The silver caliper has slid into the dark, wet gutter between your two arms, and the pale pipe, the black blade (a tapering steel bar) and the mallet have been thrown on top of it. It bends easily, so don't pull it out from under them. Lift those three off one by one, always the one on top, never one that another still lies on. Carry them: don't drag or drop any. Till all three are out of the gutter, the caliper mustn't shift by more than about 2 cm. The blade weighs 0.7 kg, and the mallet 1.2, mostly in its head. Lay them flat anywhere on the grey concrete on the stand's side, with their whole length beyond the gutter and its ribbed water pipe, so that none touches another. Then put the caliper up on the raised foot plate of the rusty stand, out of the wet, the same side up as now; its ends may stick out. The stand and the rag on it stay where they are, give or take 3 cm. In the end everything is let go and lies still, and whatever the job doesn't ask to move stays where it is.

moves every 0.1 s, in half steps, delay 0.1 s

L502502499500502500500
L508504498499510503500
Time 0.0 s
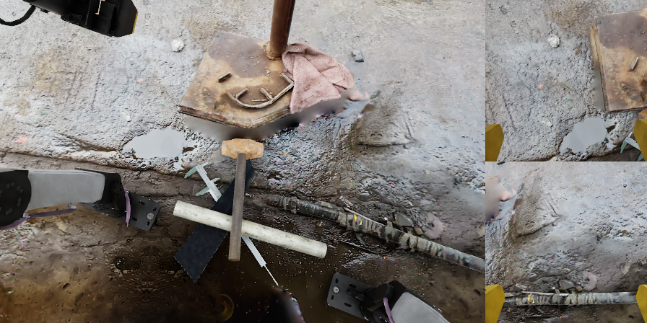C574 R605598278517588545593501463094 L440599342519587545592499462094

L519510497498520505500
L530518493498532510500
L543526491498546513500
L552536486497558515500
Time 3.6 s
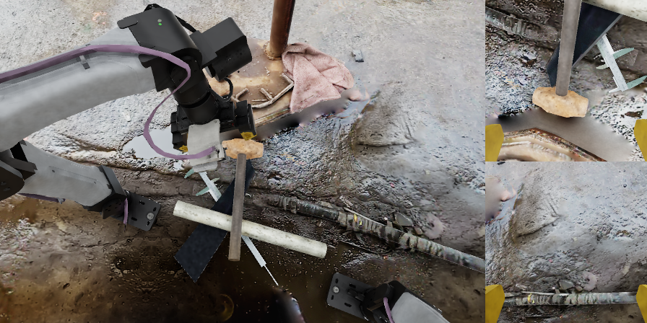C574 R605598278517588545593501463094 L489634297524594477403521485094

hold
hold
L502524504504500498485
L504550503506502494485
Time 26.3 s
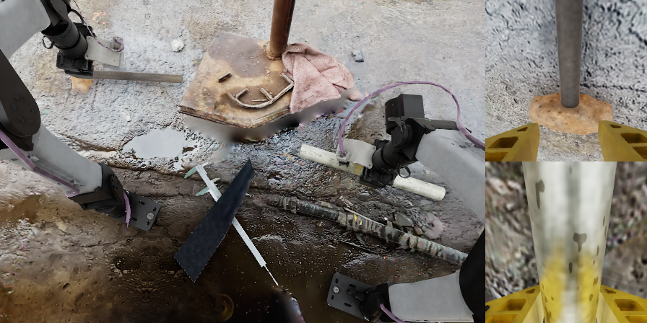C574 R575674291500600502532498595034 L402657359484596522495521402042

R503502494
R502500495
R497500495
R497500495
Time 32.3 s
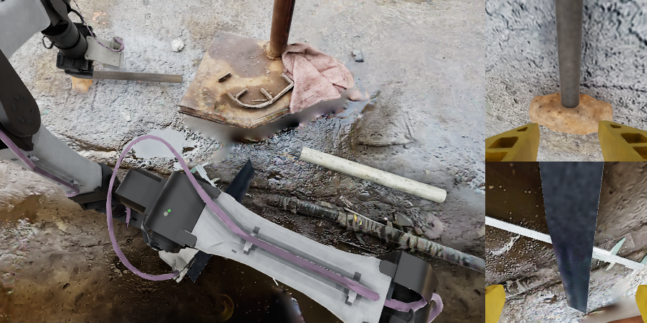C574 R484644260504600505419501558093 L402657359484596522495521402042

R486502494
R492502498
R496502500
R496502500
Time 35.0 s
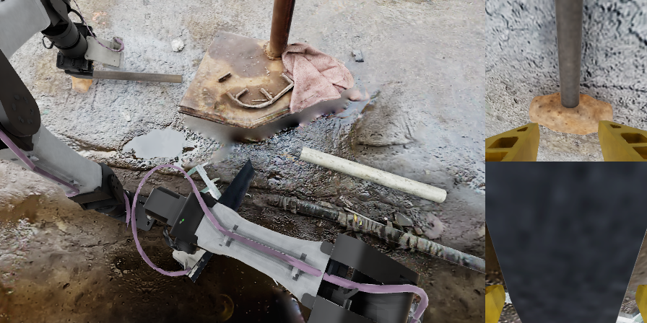C574 R483672260501600506418498557093 L402657359484596522495521402042

hold
R502500499498498501460
R501500497498498501460
R501498497498500501460
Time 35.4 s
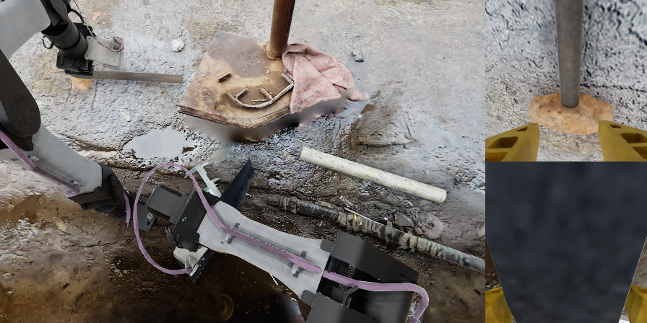C574 R483673260500600505418498557070 L402657359484596522495521402042

R498498501501500502460
R498498501501500502460
R498498501501500502460
R498480501
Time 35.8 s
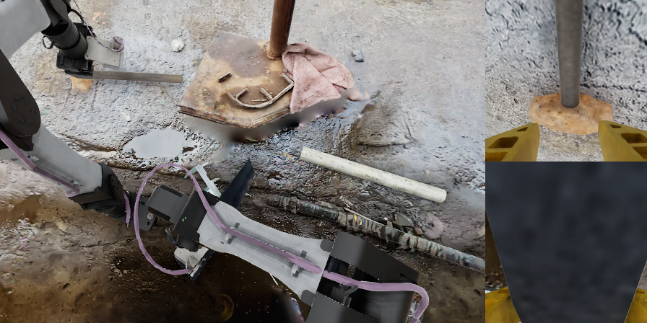C574 R483673260501600504418498556065 L402657359484596522495521402042

R498462501
R498442501
R498420501
R496400502
R490386507505500504490
R489398510506500508490
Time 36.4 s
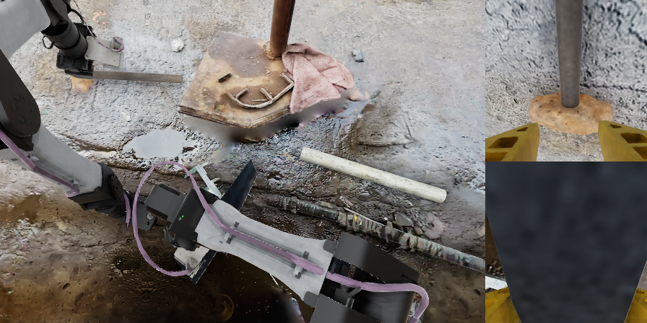C574 R484669259504600502417502556065 L402657359484596522495521402042

R493416508506500508490
R498432505506500508490
R498440505506500506490
R495440507506500508490
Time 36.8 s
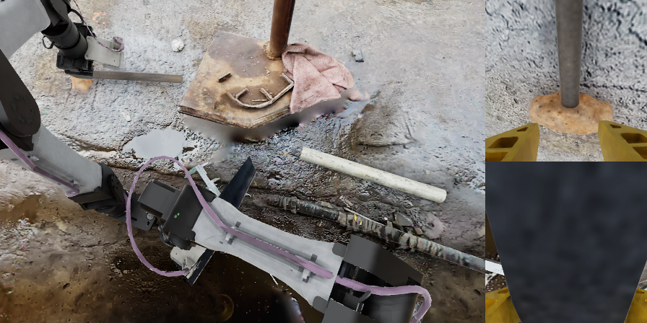C574 R484665259504600501417502556065 L402657359484596522495521402042

R493440508507500510490
R491444509507502510490
R491458509506502508490
R495480507
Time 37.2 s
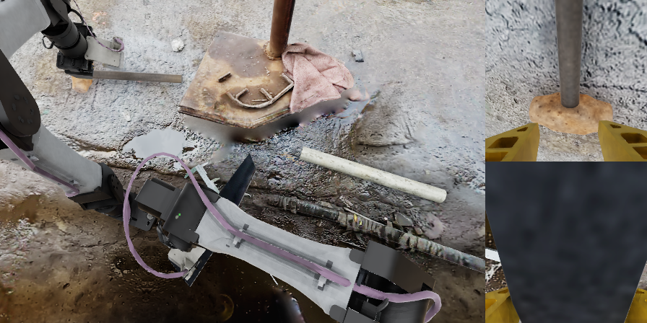C574 R483659259500600503417499556065 L402657359484596522495521402042

R500502504
R505512502
R503512501
R501512502
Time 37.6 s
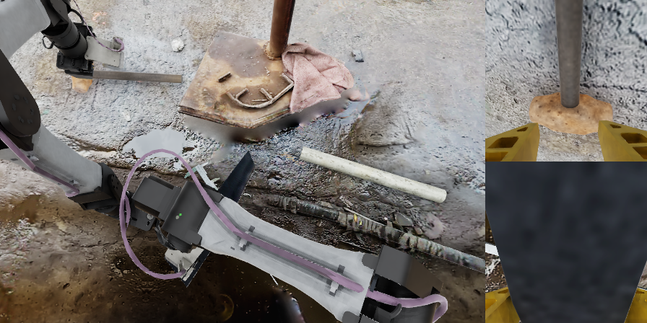C574 R483656260499600504417497556065 L402657359484596522495521402042

R501512502
R500512500
R500512500
R500512500
R500512500
R502510499
R502508499
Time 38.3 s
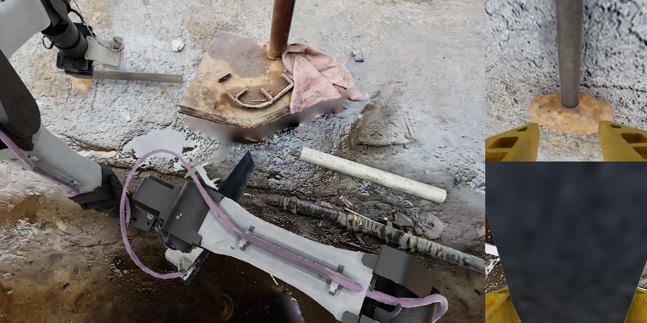C574 R483657260499600504417497556065 L402657359484596522495521402042

R502508499
R500506500
hold
hold
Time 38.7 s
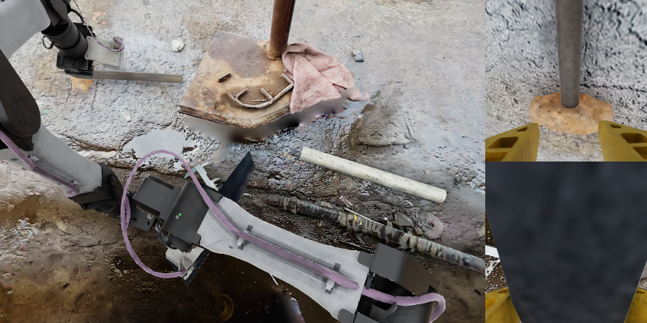C574 R483658260500600504418498557065 L402657359484596522495521402042

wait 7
R517480507500504500490
R532462513500508500490
R557460522500514500490
R578458527501516502490
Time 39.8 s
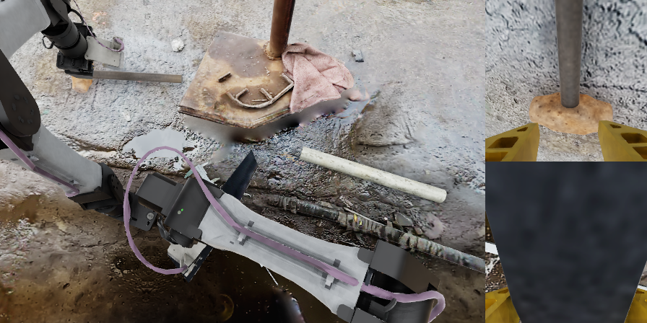C574 R485658262501600503419499559065 L402657359484596522495521402042

R588460526502518504490
R588466526502518504490
R583474524503516505490 L517498482500504500500
R578482524503516505490 L535498463497506499500
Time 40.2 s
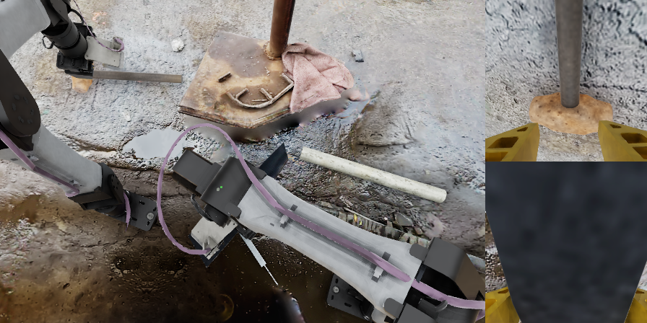C574 R498655267502600503427499569065 L402657359484596521495521402042

R578484527503516505490 L551494443497512499500
R574482529504516507490 L558486435499512498500
R573482531506516506490 L559482432499512498500
R572482530506516506490 L558486431498512496500
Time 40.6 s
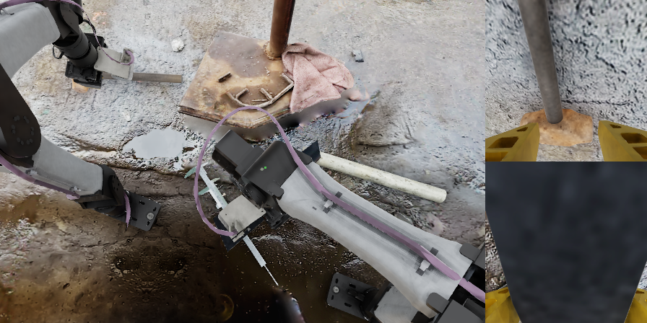C574 R512655272502600502437500578065 L410657351486597521487519403042

R574484529506516506490 L557492429495512496500
R574486529505516504490 L558494426494512497500
R574488529505518504490 L561494427493514495500
R573488527505518504490 L560496425493514495500
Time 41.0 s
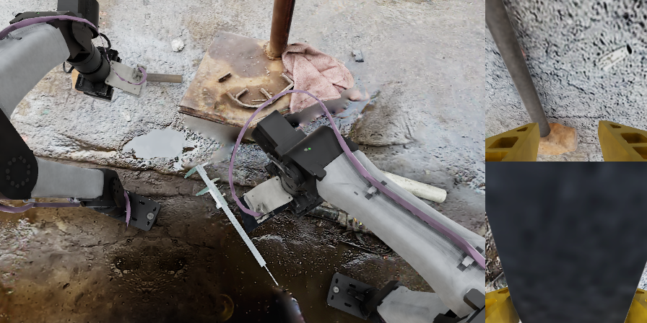C574 R526654278502600503449499586065 L420655341488597521478518404042

R573488527505518504490 L557498424493514495500
R573488527505518504490 L558498422491514496500
R573488527505518504490 L558498422491514496500
R573490527505518504490 L556498423491514496500
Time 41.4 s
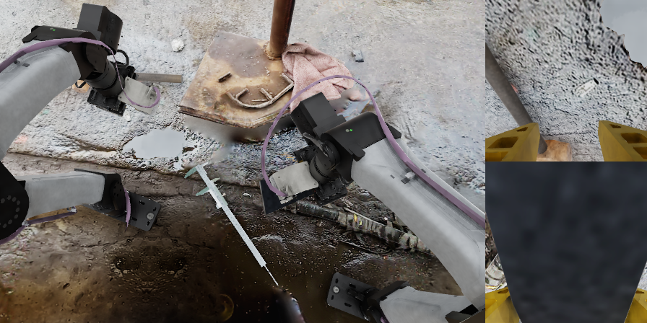C574 R539654284502600503463498593065 L430654331492598520467516407042

R572490525505518504490 L554500422489514497500
R570490526505518504490 L554500422488514495500
R569490527505518504490 L553502420487514498500
R568490530505518504490 L550502419487512498500
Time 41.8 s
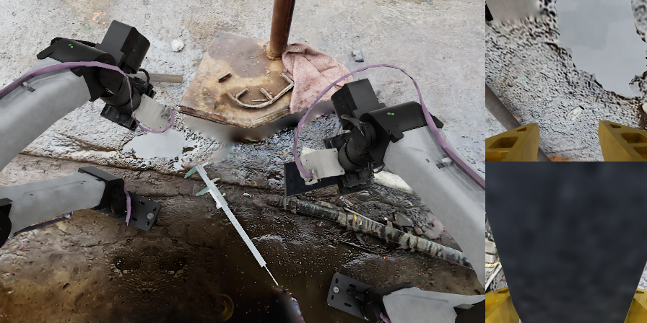C574 R553654288502600503478498598065 L441653321496598518455514412042

R568490534505518504490 L550502419487512498500
R566490540505516504490 L547502423487510498500
R566490544505516504490 L547502423488510499500
R566492544505516504490 L547502423488510499500
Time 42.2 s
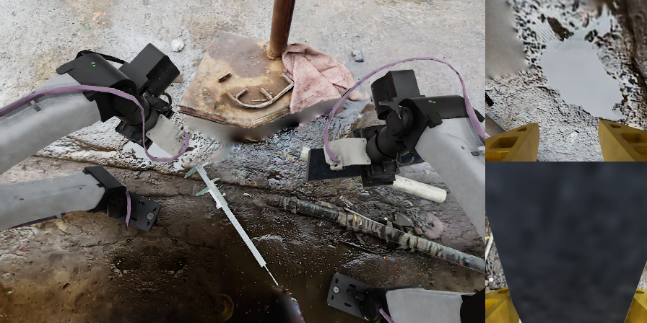C574 R566653292503600503493497600065 L451653310499599514443511418042

R567492541503516505490 L547500426488508499500
R567492541503516505490 L548500429488508499500
R567492541502516504490 L550498433491508500500
R565494538502516504490 L557494436492508498500
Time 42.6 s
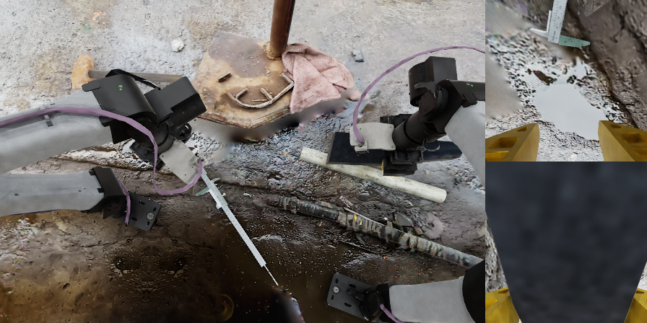C574 R579654299503600504507496600065 L459654298499600509433506426042

R564498536502514504490 L559490437492506498500
R566502535502514504490 L559490437492506498500
R566508535502514504490 L559492437492506498500
R566514535502512504490 L557494436492506498500
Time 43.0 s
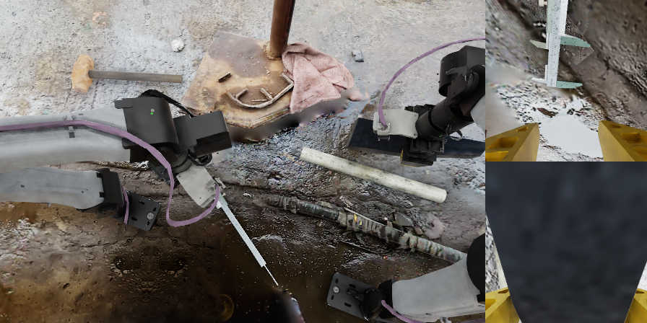C574 R592655304504600503520496598065 L469653288499600506426504433042

R561526533502512504490 L559494437492506498500
R554536535504510503490 L562494438492506498500
R533526528504504503490 L547494457494502497500
R518528525505502502490 L541494462495500496500
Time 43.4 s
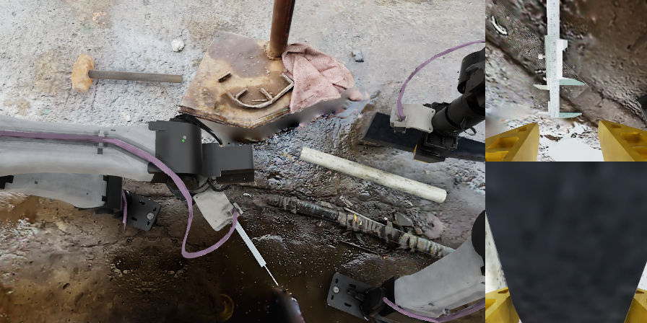C574 R603661307503600501529498596065 L478653278498600503420501439042

R508524523507500501490 L536494465495500496500
R506526524509502500490 L538494464496502497500
R503524519507502501490 L532494470
R500528509 L526496477496500497500
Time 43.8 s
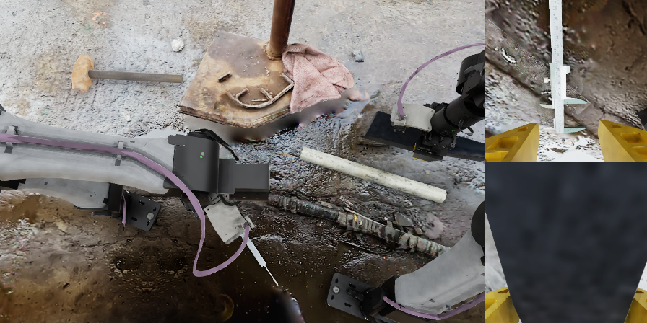C574 R605665309504600503530496595065 L483653273498600502419500442042

R497528504 L523496479
R496526502 L523496479496500497500
R496522502 L519496481
R496522502 L518494483
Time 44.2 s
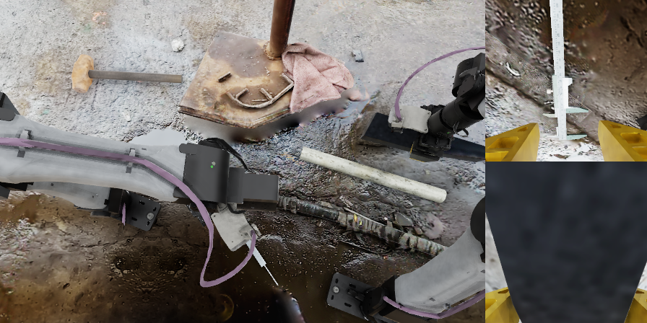C574 R605668310504600503531496595065 L486653270498600502418499443042

R496522502 L518494483
R496524502 L520494483496500497500
R495522503 L518496483
R495516503 L512498489
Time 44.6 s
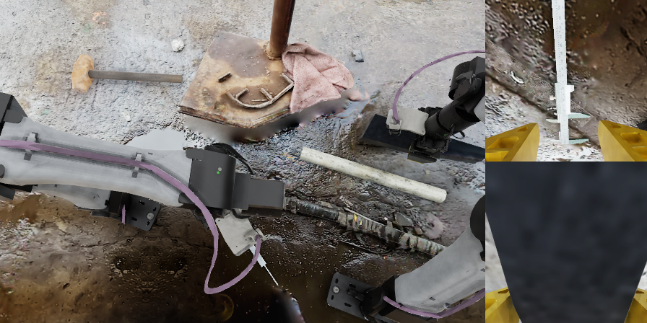C574 R606671310504600503531495595065 L488653268498600501417500444042

R495510503 L509496491
R495508503 L506496494
R494506501 L506496494
R496506500 L506496494
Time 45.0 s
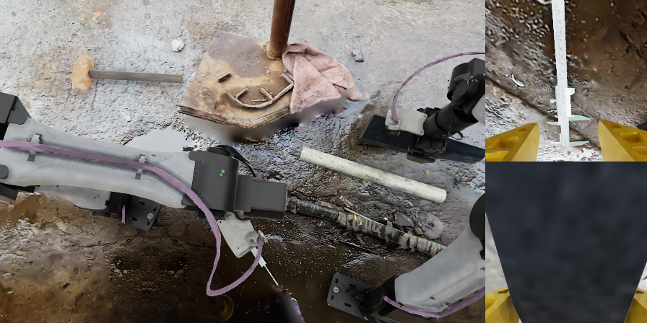C574 R606672310504600504531495595065 L488653268498600501417499444042

R496504500 L506496494
R496502502 L506496494
L504498495
hold
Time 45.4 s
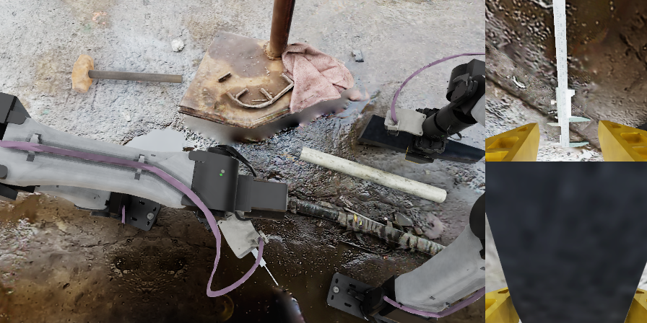C574 R605672310503600504531495595065 L489652267499600500418499443042

hold
hold
hold
R500500500500500500530 L504524503
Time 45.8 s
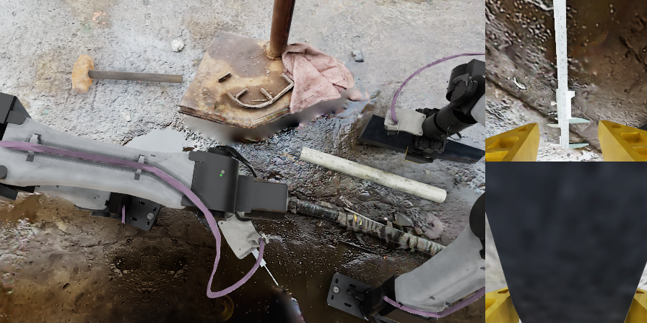C574 R605672310503600504531495595065 L489652267499600500418499443042

R500500500500500500530 L506550506
R500500500500500500526 L504574507500502500500
L498588508
R498470496 L499586507
